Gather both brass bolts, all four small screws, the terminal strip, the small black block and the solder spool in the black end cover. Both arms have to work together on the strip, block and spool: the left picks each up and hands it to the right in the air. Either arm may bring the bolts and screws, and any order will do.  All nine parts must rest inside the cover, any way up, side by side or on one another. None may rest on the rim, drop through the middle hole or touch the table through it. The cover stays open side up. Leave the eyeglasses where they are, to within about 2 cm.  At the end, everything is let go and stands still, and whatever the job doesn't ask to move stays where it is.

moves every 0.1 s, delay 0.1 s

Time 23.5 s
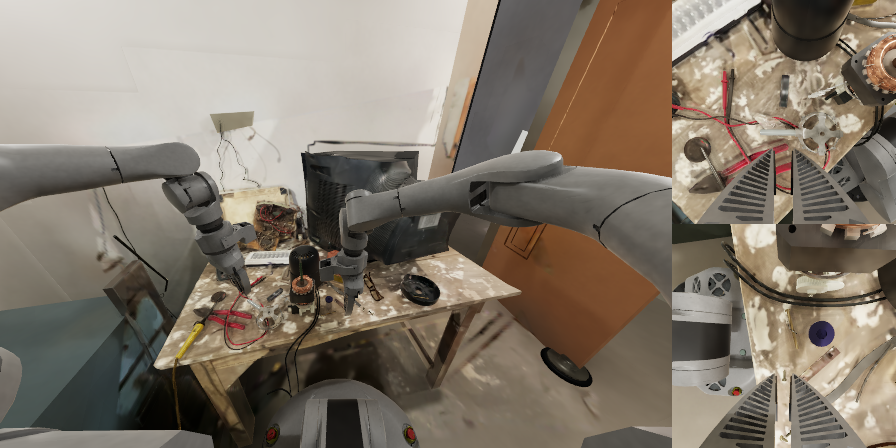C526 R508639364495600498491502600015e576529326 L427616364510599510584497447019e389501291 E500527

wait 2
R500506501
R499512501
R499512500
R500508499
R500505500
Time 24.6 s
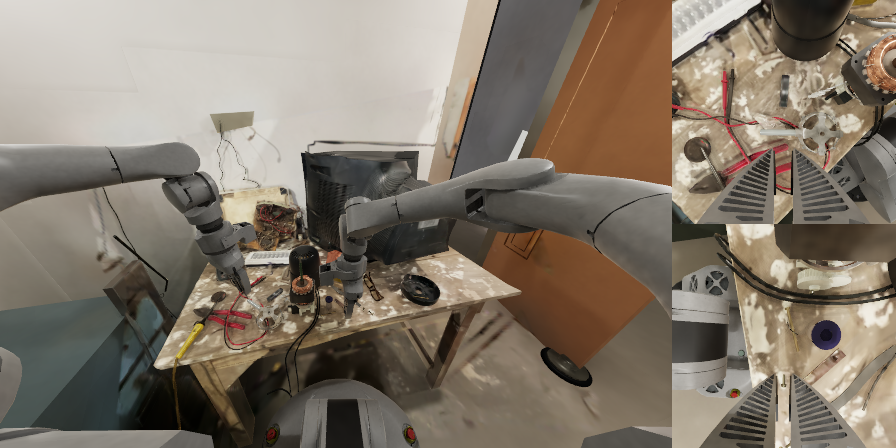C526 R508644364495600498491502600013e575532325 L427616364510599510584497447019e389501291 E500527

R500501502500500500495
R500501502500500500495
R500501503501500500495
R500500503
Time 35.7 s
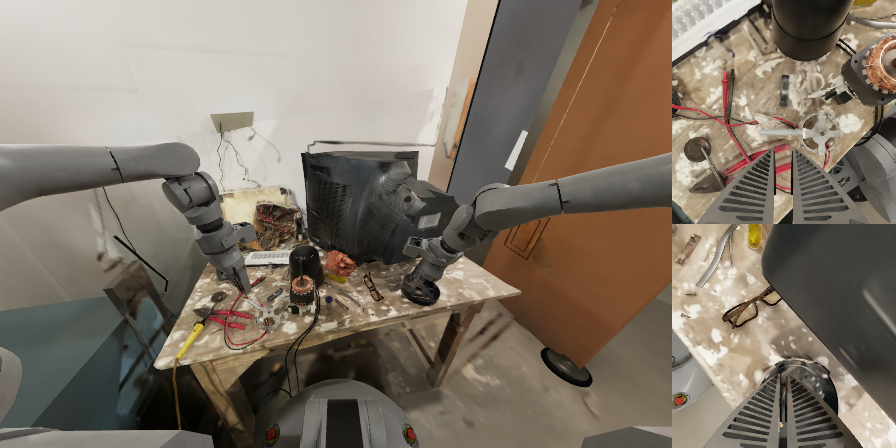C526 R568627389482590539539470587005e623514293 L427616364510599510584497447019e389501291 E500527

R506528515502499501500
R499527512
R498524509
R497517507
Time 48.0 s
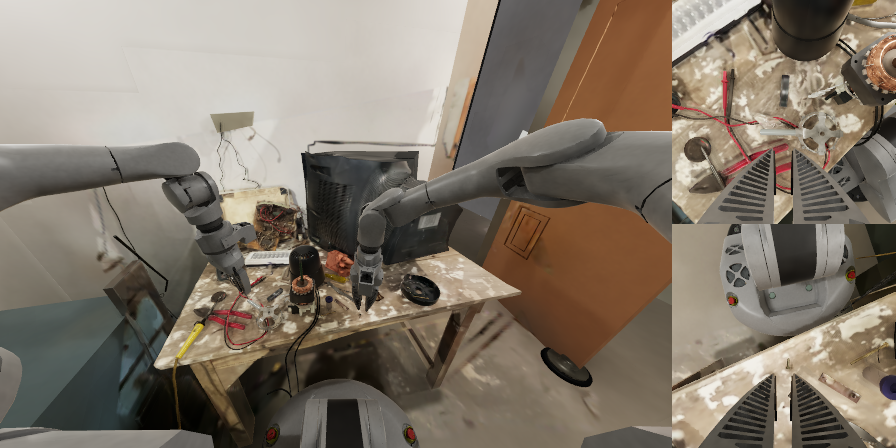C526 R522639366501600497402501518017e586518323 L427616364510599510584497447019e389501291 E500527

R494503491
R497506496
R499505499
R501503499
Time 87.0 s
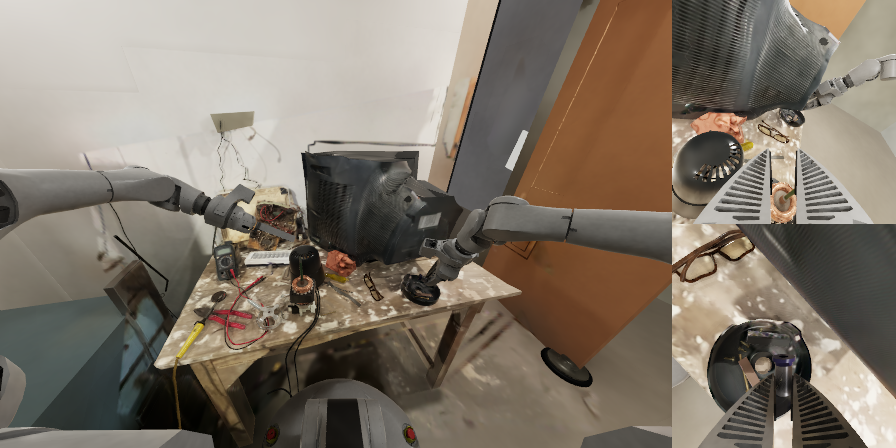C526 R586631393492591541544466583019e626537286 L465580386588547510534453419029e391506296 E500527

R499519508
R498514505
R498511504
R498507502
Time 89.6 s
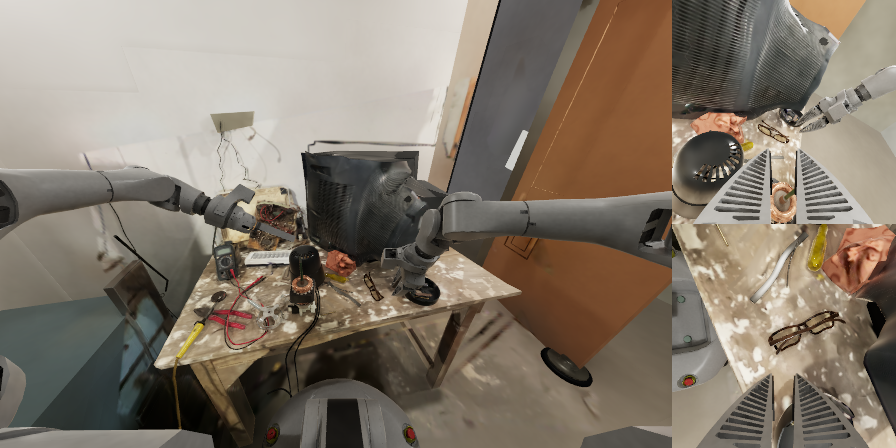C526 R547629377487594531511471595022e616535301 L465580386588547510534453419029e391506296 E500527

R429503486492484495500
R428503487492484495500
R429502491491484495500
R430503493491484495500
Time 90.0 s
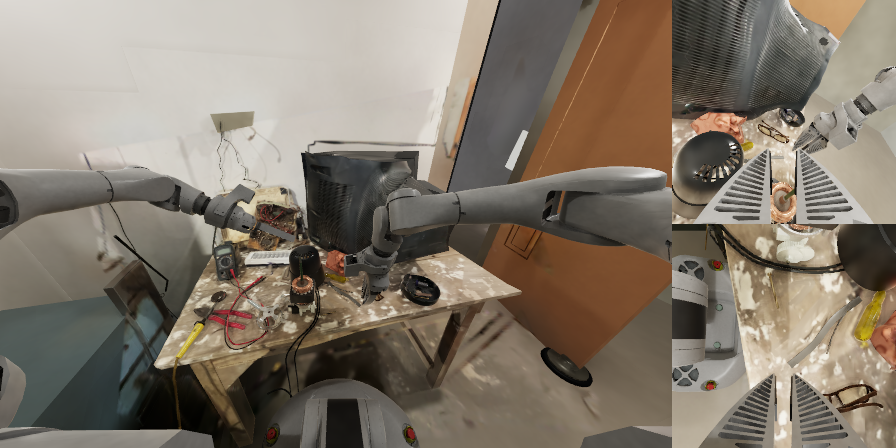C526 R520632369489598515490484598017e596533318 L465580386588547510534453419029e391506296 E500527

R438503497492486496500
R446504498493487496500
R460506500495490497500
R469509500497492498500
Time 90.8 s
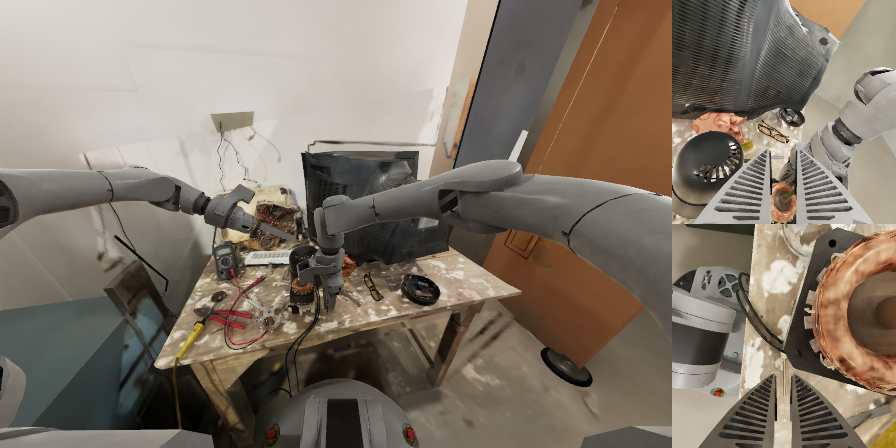C526 R492640365495600497466501594017e564533326 L465580386588547510534453419029e391506296 E500527

R500500502
R500500502
R500500502
R501500502
R500499501
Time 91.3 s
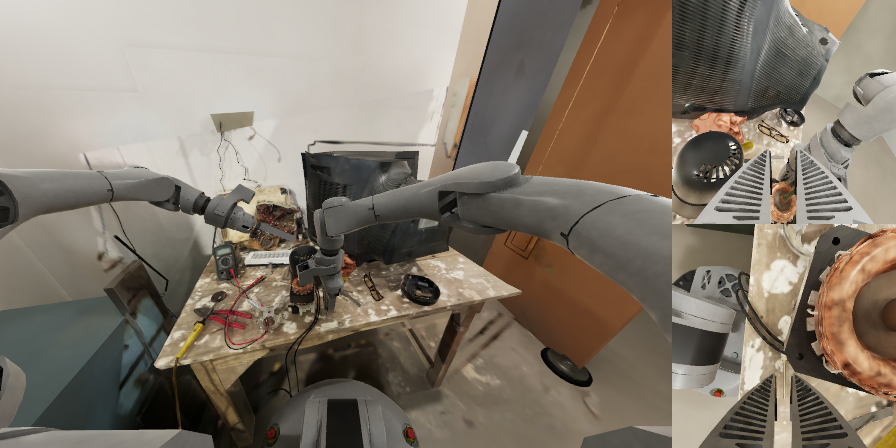C526 R492640365495600497466501594017e563533326 L465580386588547510534453419029e391506296 E500527

R500499501
hold
R500504501
R500509500
R500510500
R500508500
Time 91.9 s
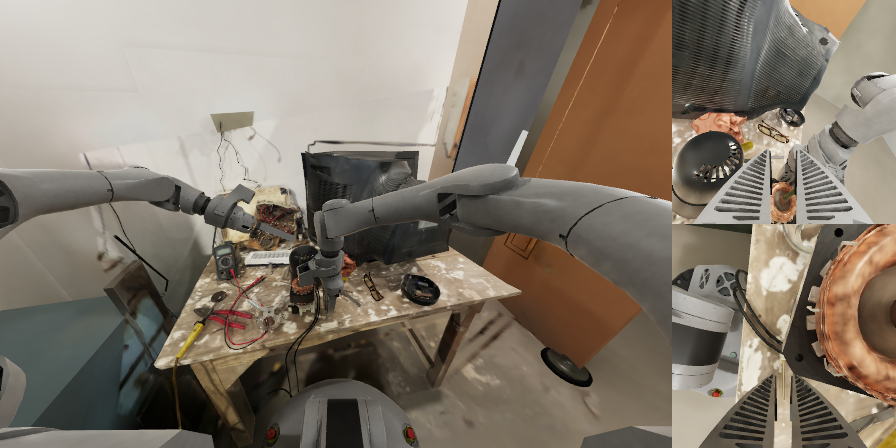C526 R492642365495600498466501594017e563534326 L465580386588547510534453419029e391506296 E500527

R500506501
R500504500
R500502500500500500495
R500501500500500500495
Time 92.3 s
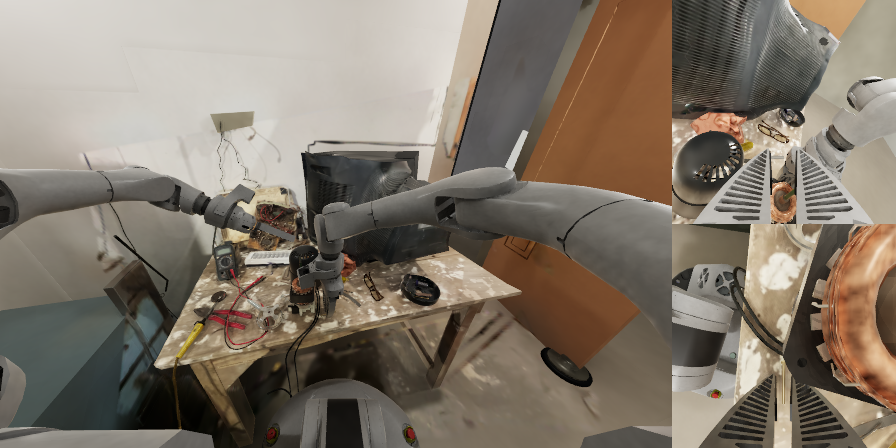C526 R492644365495600497466501594016e563536326 L465580386588547510534453419029e391506296 E500527

R500501501500500500494
R500501501500500500495
R500501501500500500495
R500501501500500500495
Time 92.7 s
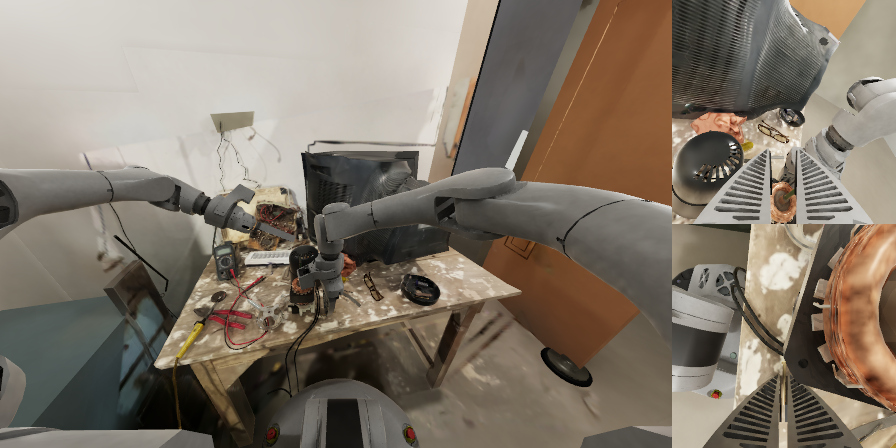C526 R492644365495600497465501594004e563536326 L465580386588547510534453419029e391506296 E500527

hold
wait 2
R503491501501501500507
R506481501
R520477503501504501500
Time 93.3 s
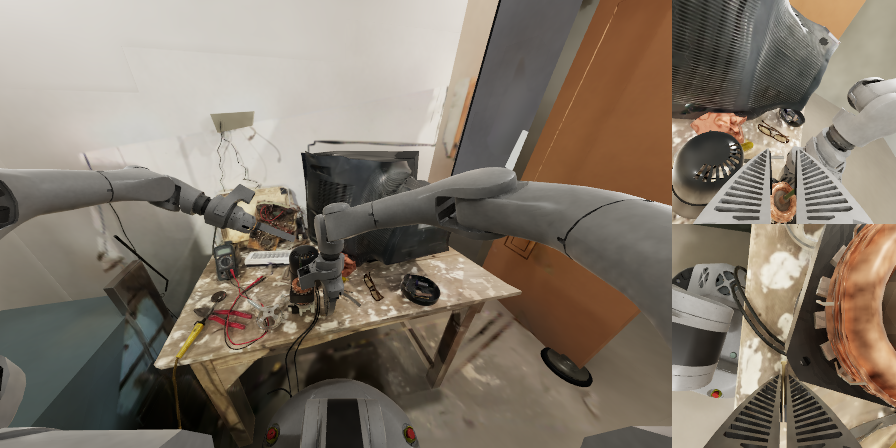C526 R492644365495600497465501594003e563536326 L465580386588547510534453419029e391506296 E500527

R531478504502506502500
R549481507505508502500
R560482507506509503500
R569483508508511505500
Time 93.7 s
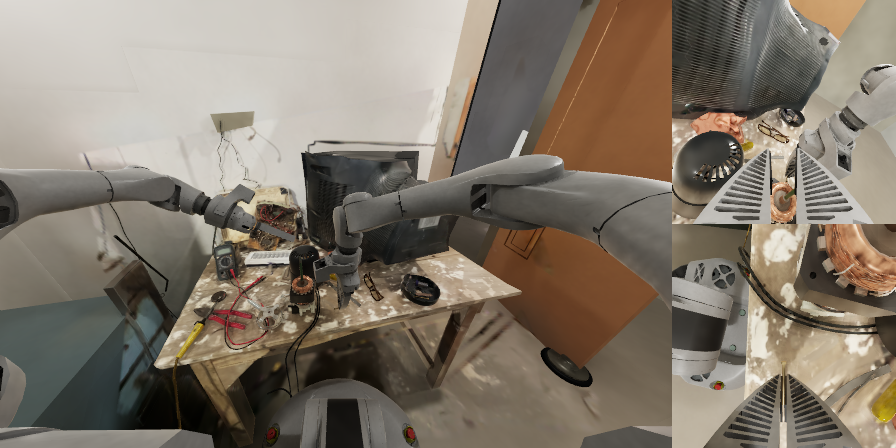C526 R507637367493600503472495596003e580530324 L465580386588547510534453419029e391506296 E500527

R572485509510512506500
R574486508510512507500
R575487508510513507500
R574487512508513506500e556507442
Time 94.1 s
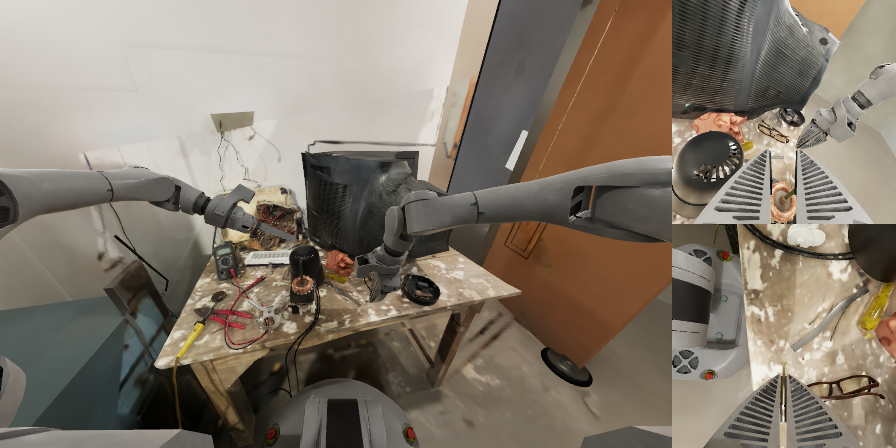C526 R530633370487598515485483597003e605529313 L465580386588547510534453419029e391506296 E500527

R572487512505512504500e543507446
R569492511497512501500
R566495512490511498500
R557495519488509496500
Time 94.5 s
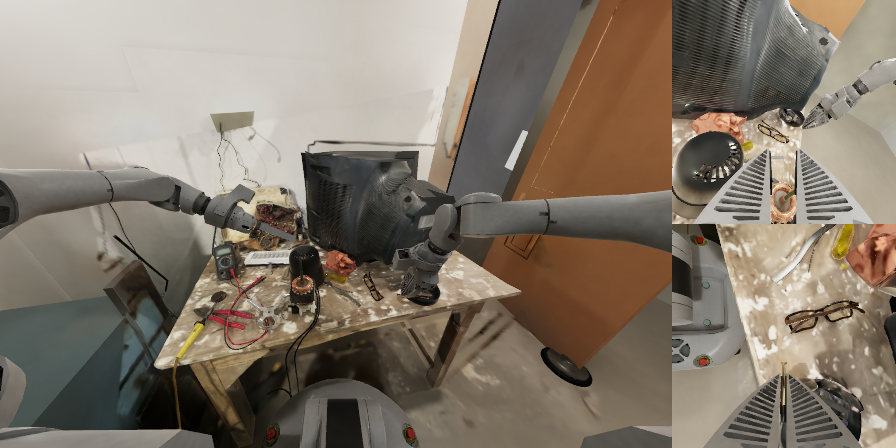C526 R562629374487597521504480598003e622530294 L465580386588547510534453419029e391506296 E500527

R547497519487507495500
R532506515489505496500
R521512512492503497500
R510519505495502499500
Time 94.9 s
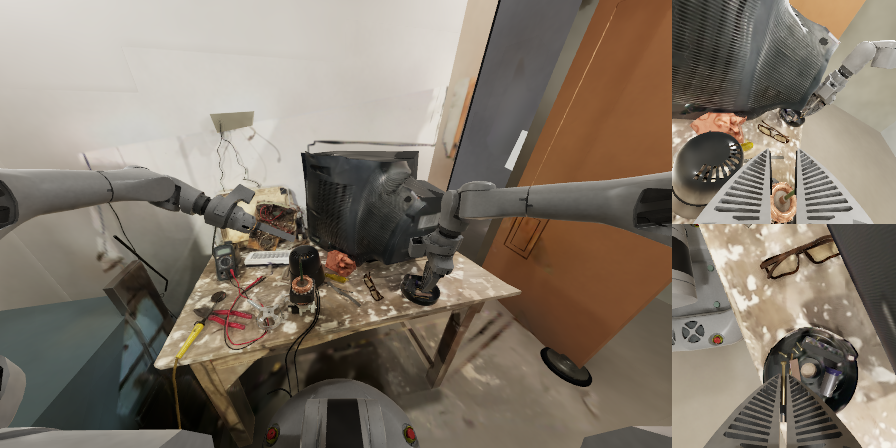C526 R578630380493600507512494599003e618528300 L465580386588547510534453419029e391506296 E500527

R503521501
R500517499
R498513499
R497506499
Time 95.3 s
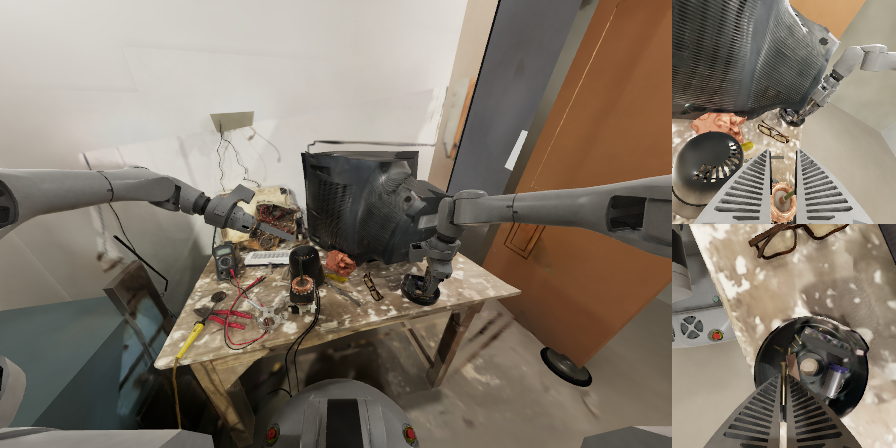C526 R582638382495600503514498599003e615531303 L465580386588547510534453419029e391506296 E500527

R497502499
R497499500
R497499500
R497499500
R497499500
R498499500
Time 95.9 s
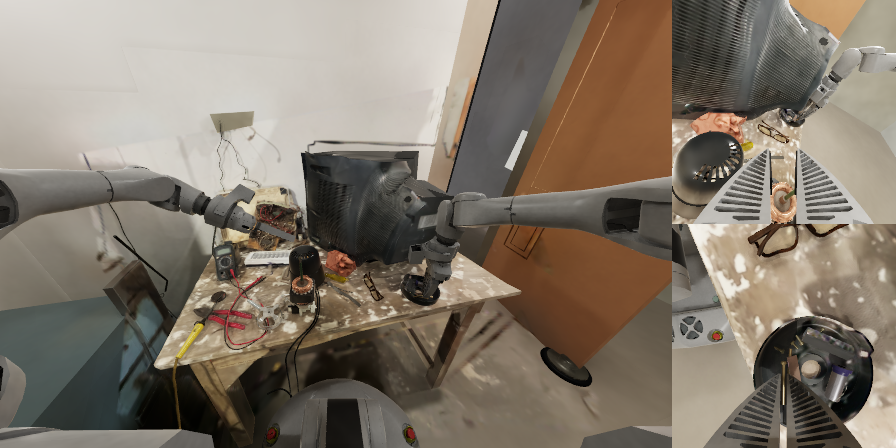C526 R582639382495600503514498599003e615532304 L465580386588547510534453419029e391506296 E500527

hold
hold
hold
R500500499500500500514
R500500499500500500510
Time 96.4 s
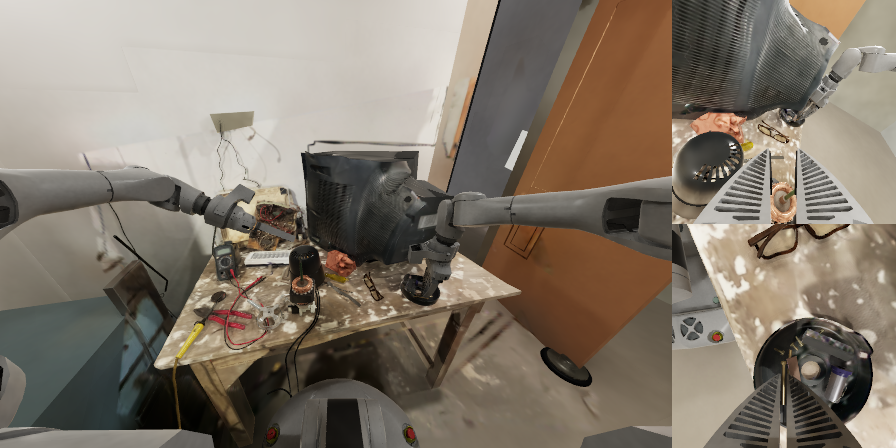C526 R581639382494600503514498599005e615532304 L465580386588547510534453419029e391506296 E500527

R500500500500500500505
hold
hold
hold
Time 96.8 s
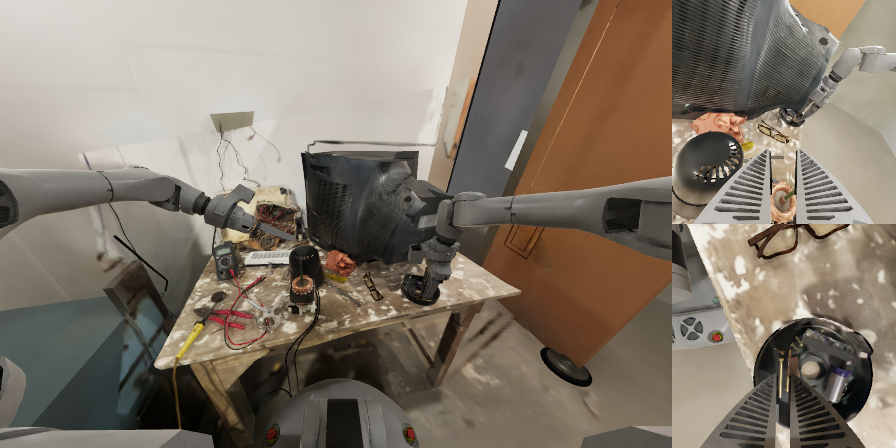C526 R581639382494600503514498599013e615532303 L465580386588547510534453419029e391506296 E500527

R500488499
R501476498
R505471498502500501500
R508473497503500502500
R515480489503501505500
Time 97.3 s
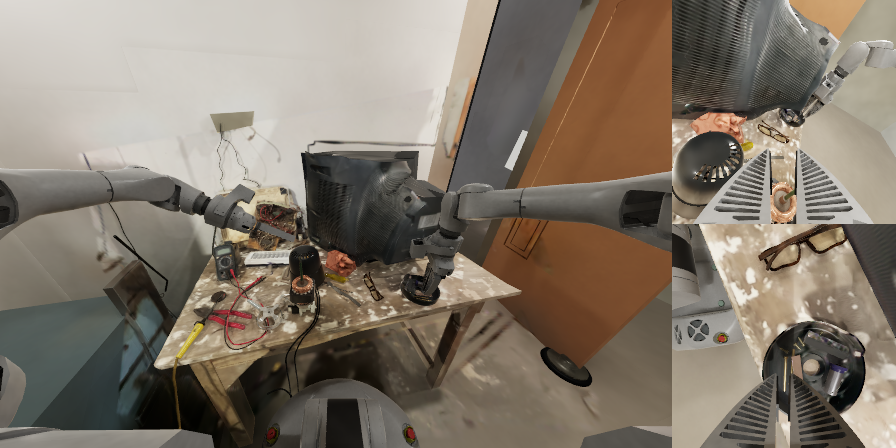C526 R581631380492600503514498599013e618529301 L465580386588547510534453419029e391506296 E500527

R520485483504500507500
R522491482500500506500
R520493486495500504500
R514496495496500502500e500492501
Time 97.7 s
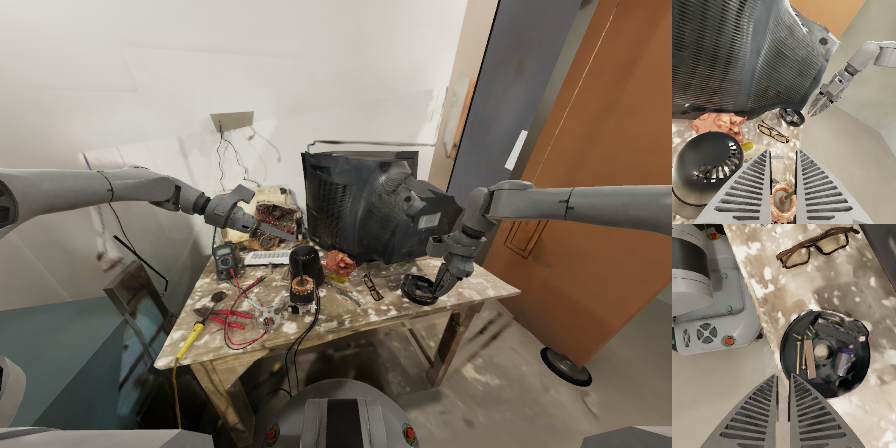C526 R587627373484599503514499599013e625528290 L465580386588547510534453419029e391506296 E500527

R507498501e499492502
R501493507
R501496505
R501498502
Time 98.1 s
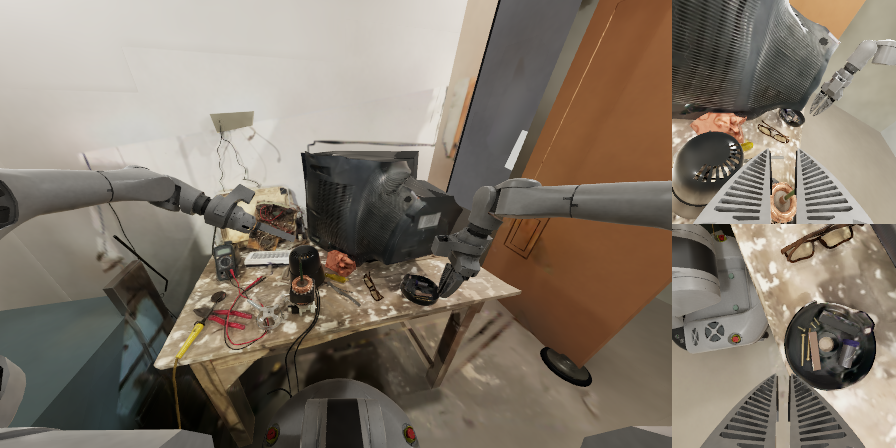C526 R589626372483598500513502599013e625527290 L465580386588547510534453419029e391506296 E500527

R501499502
hold
hold
hold
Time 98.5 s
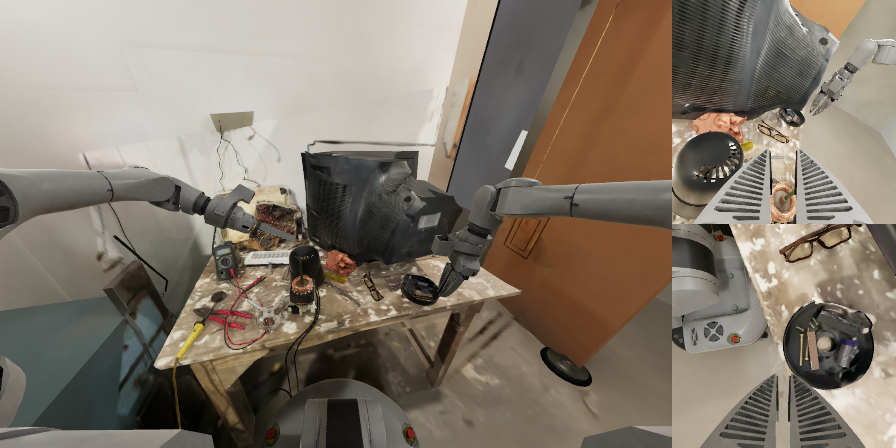C526 R589626372483599501514502599013e625526290 L465580386588547510534453419029e391506296 E500527

hold
hold
hold
hold
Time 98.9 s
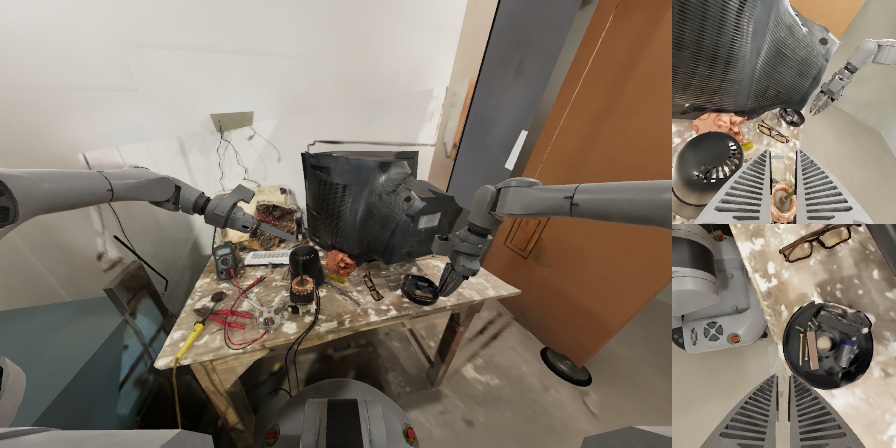C526 R589626372483599501514502599013e625526290 L465580386588547510534453419029e391506296 E500527

hold
hold
hold
hold
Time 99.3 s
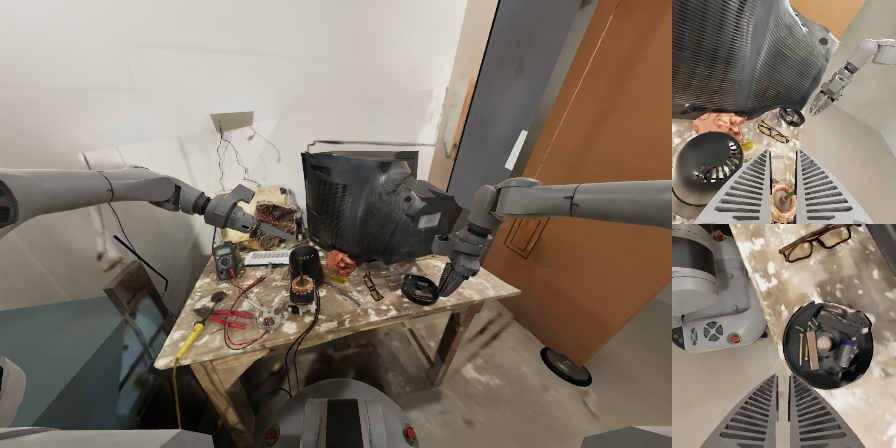C526 R589626372483599501514502599013e625526290 L465580386588547510534453419029e391506296 E500527

hold
hold
hold
hold
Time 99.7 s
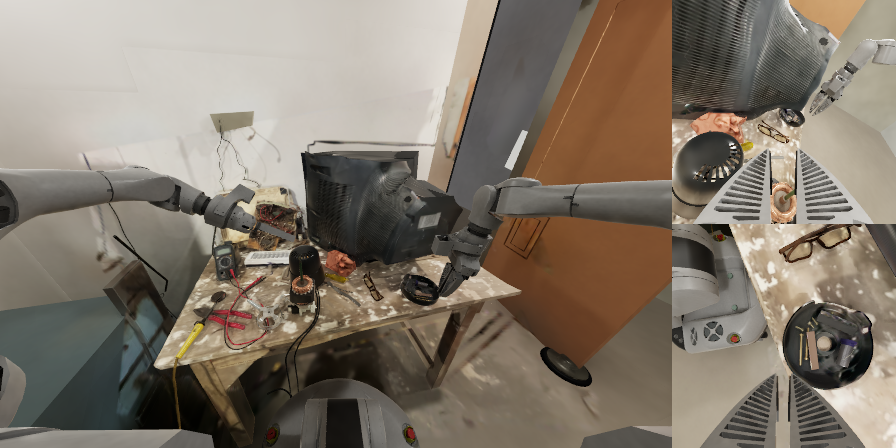C526 R589626372483599501514502599013e625526290 L465580386588547510534453419029e391506296 E500527

done
